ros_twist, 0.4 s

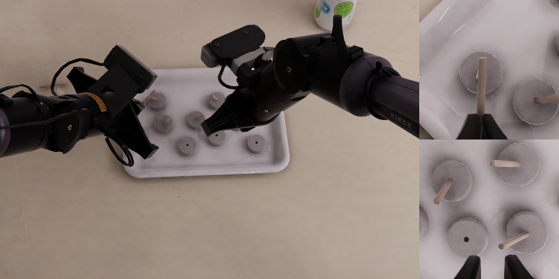R 338 -44 70, 16 29 -94, 59 -80 -14, 12. L 353 111 51, 52 -31 -80, -67 -72 -16, 2. Camera 6 -1 696, 42 -1 -91, 4 -100 3

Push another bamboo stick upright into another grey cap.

right_twist: {linear: {x: -0.031, y: 0.004, z: 0.038}, angular: {x: 0.26, y: 0.35, z: 0.11}}
right_gripper: {position: 0.012}
left_twist: {linear: {x: -0.115, y: -0.079, z: 0.033}, angular: {x: -0.19, y: -0.32, z: -0.18}}
left_gripper: {position: 0.000}
